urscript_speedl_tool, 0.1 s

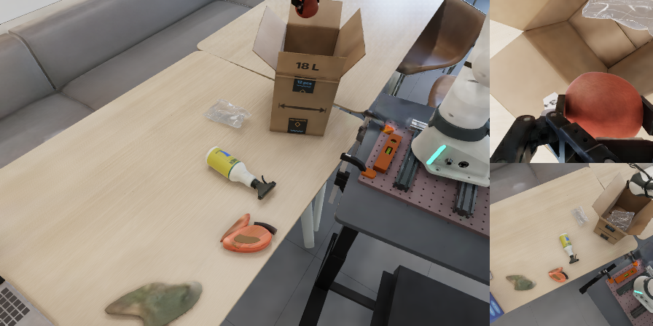R 225 484 1147, 13 96 26, -77 26 -58, 70. Camera 848, 1 75 66, 100 -1 0

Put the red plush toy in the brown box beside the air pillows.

speedl(in_tool([0.006, 0.025, 0.128, 0.00, 0.00, 0.00]), a=5)
rq_move(162)
